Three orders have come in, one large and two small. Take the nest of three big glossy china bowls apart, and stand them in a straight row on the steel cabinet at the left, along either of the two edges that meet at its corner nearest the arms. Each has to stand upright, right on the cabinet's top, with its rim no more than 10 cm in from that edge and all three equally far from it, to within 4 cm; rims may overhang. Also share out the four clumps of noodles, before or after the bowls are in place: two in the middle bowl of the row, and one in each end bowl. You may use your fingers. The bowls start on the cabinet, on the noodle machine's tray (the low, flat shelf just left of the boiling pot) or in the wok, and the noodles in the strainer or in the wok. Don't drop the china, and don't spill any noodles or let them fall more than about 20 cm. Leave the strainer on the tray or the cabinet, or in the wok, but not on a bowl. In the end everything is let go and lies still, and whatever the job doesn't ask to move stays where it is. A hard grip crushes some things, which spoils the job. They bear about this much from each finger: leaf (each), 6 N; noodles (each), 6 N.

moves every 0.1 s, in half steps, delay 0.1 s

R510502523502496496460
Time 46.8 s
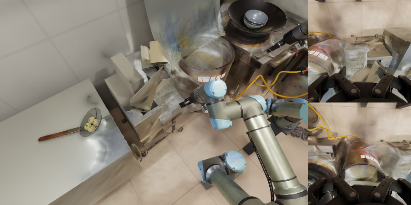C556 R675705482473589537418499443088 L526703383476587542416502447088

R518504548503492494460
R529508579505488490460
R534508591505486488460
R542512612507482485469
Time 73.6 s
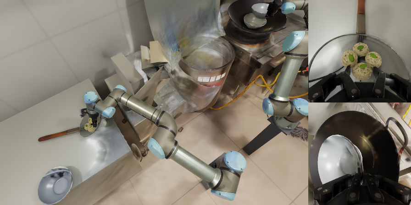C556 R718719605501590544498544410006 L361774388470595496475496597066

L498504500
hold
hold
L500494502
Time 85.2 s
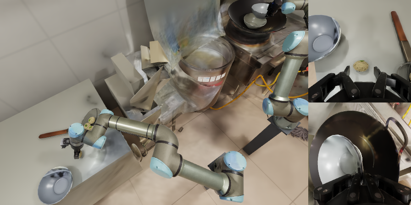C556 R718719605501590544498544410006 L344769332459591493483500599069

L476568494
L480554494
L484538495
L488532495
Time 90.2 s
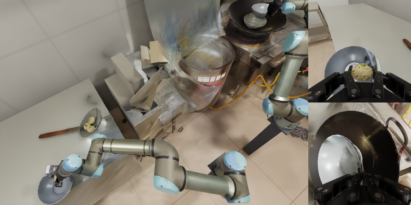C556 R718719605501590544498544410006 L329757289431572492489500599054

L464572459499502506500
L467582485
L471582489
L478570494
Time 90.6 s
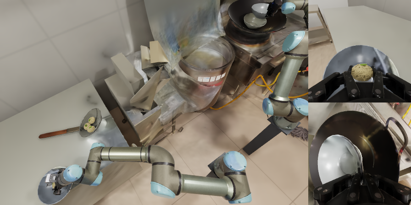C556 R718719605501590544498544410006 L323768283429570493490500600054

L484556495
L494534495
L498520496
L500508496500500500509
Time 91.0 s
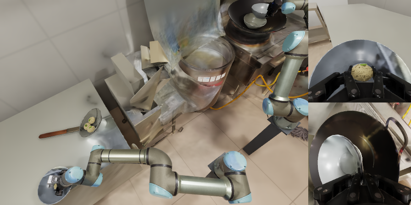C556 R718719605501590544498544410006 L320776282429570493490500600054

L500506496500500500509
L500506498500500500508
L500506498
L512488501
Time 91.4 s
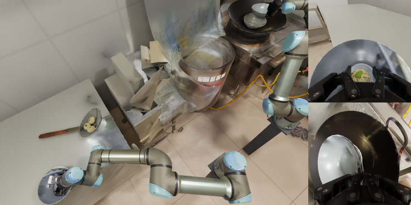C556 R718719605501590544498544410006 L320776282428570493490500600063

L524470502
L544432504
L552402507
L549410509
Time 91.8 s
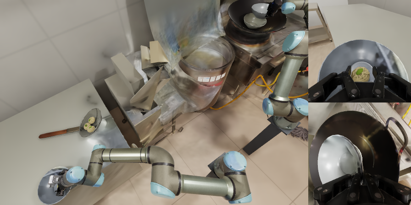C556 R718719605501590544498544410006 L325771282429570493490500600063

L537426507
L520460506
L508476505
L500492504
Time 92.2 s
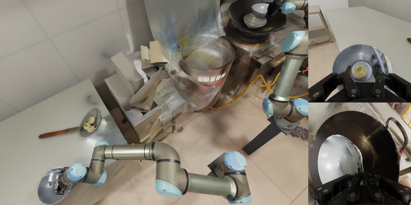C556 R718719605501590544498544410006 L332760283429570493490500600063

L500494504
L500496504
L500494502
L500494502
L500494500
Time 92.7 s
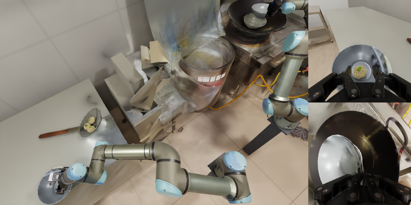C556 R718719605501590544498544410006 L332760283429570493490500600063

L500496500
hold
hold
L520490504496506502464
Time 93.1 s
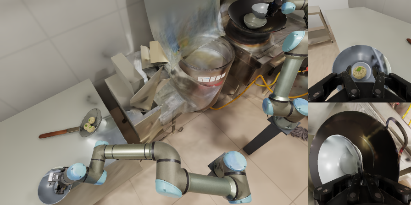C556 R718719605501590544498544410006 L332760283429570493490500600063

L538480505494512503464
L579460511489526505465
L605446516485534507482
L632442526481542508500
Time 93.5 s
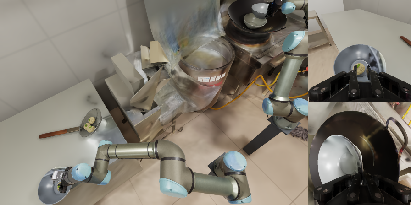C556 R718719605501590544498544410006 L340755285427568497500504600027

L637444541481544512500
R492498481500498500495 L641456557481548512500
R483498462502496500495 L642460567479548512500
R465494420502490500495 L642466577479548510500
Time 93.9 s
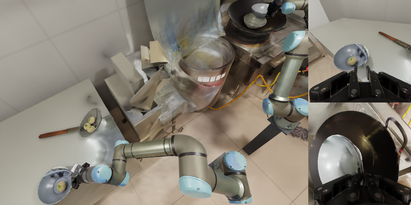C556 R718719604500590544498544410006 L365746292423563511527517595026

R451492395504488498495 L641468581479546510500
R440490368504484498495 L641468583479548510500
R438490364506484499495 L641470583479548510500
R434492363504482498495 L641470583479548510500
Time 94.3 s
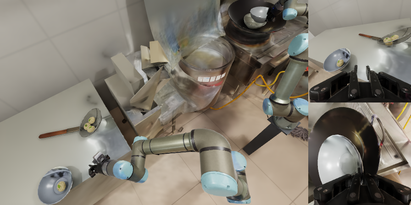C556 R709718585498589546505546411006 L391740307424560525552532580026

R432494365504480498495 L643472583479548510500
R426500369504478498495 L643472583479548512500
R424504368504476500495 L641474583479548510500
R415510372502474500495 L641478585479548510500
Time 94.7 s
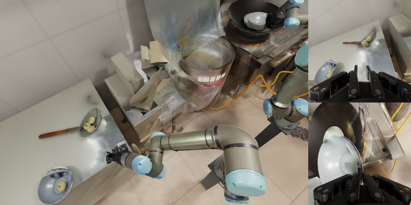C556 R697718560492588548516548414006 L416734322430560539570545556026

R415512374502472500495 L641478587479548510500
R409516377502470500495 L643480587481548510500
R409516379502470500495 L643480587481548510500
R402520383500468500495 L641482587479548510500
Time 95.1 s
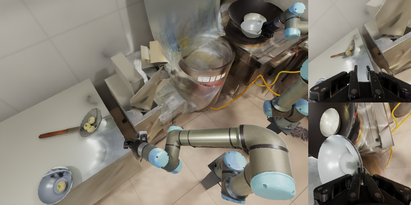C556 R682720538484587547531549419006 L442730337440561551579555527026

R402522383500466500495 L640482589479548510500
R400526382500464500495 L640484589479548510500
R400526384500464500495 L640484589479548510500
R398526386500464500495 L640486589479548510500
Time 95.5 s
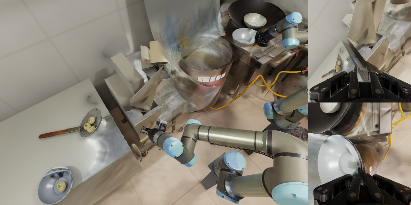C556 R665724517475587543547550427006 L467726353452565560578562495026

R396524386500464500495 L640486589479546510500
R396524386500464500495 L640488589479546510500
R394524388498464500495 L638488589479546510500
R391524392498464500495 L637490587479548510500
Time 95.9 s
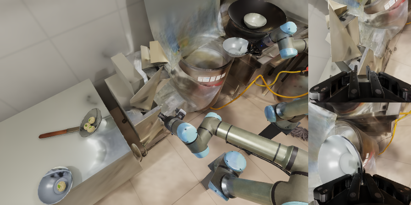C556 R646728497466587537562550440006 L492723370466570563568564465026

R389524391498462500495 L637492585479548510500
R389522393500462500495 L637492585479546510500
R389522395500460500495 L635492585481546510500
R385522399500460500495 L635494585481546510500
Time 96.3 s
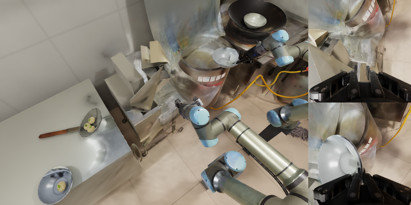C556 R624732475458587526576550458006 L520721387481577561547561437026

R385524399500460500495 L633496583481546510500
R383520401500460500495 L633498581481544510500
R382518403500460500495 L633500579481544510500
R386516407500460500495 L630502576481542510500
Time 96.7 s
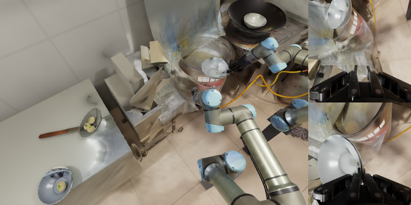C556 R606735460453587516583550475006 L541720400491582556526556422026

R390518410500462500495 L624502576481542510500
R416512430500470500495 L595504559485532507500
R437510446498478500495 L570504543488524505500
R470506475500490500495 L532504519494510501500
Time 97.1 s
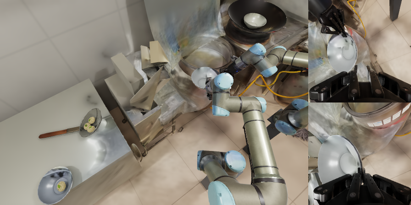C556 R588738445451587506587549493006 L561720412499587549504549413026

R485504489 L515502509496506502500
hold
hold
hold
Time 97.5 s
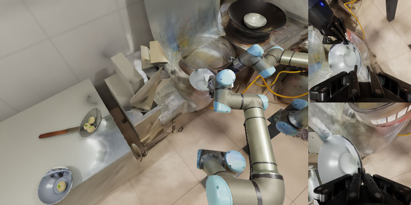C556 R586738443450587505587550496006 L564720414500588547500547412026

hold
hold
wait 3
L499516508502500500500
L499532516
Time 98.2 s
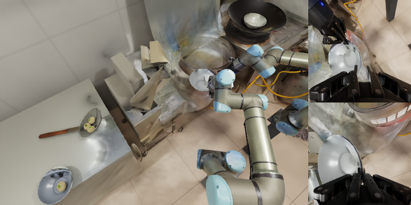C556 R586739443451587505587550496006 L564721414500588547500547412026

L499558528504500498500
L499570536504500498500
L499570534
L499558530
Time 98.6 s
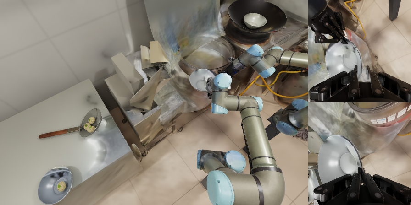C556 R586739443451587505587550496006 L564730419501587549500549413026

L500544524
L500542522
L501526512
L500514504
